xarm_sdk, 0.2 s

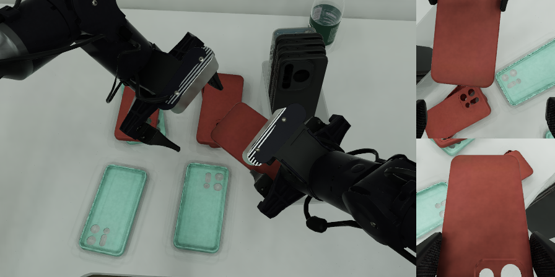R 305 -99 163, 57 36 -74, 75 -60 28, 72. L 347 19 190, 0 -52 -86, -82 49 -30, 98. Camera 20 -28 691, 50 4 -86, 8 -100 0
right.set_servo_cartesian([305.3, -99.0, 162.7, 159.4, -37.6, 64.0])
right.set_gripper_position(615)
left.set_servo_cartesian([346.9, 18.6, 189.9, -160.7, -25.0, -129.6])
left.set_gripper_position(839)

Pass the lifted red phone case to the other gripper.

right.set_servo_cartesian([300.6, -68.3, 164.2, 158.0, -37.5, 70.1])
right.set_gripper_position(524)
left.set_servo_cartesian([346.3, 5.2, 170.0, -160.7, -24.3, -131.0])
left.set_gripper_position(850)
